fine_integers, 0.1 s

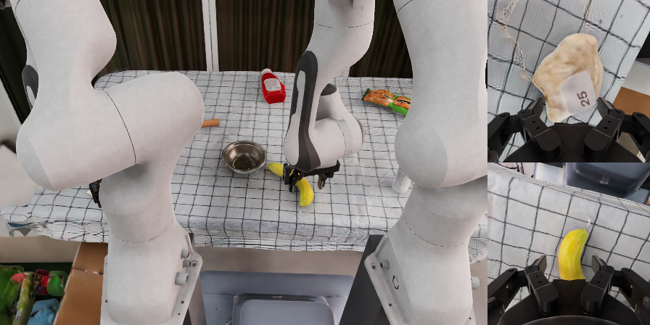R 350 -90 30, 0 0 -100, -22 98 0, 72. L 331 483 15, 0 0 -100, -95 -32 0, 85. Camera -447 65 903, 71 2 -70, 2 -100 0
35001,-9007,3002,-3422,31215,19,7208,33058,48268,1498,25510,-18268,-2,8495

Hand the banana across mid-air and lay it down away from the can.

35003,-9008,2967,-3421,31217,30,3189,32964,48245,1525,25516,-18265,-1,4500
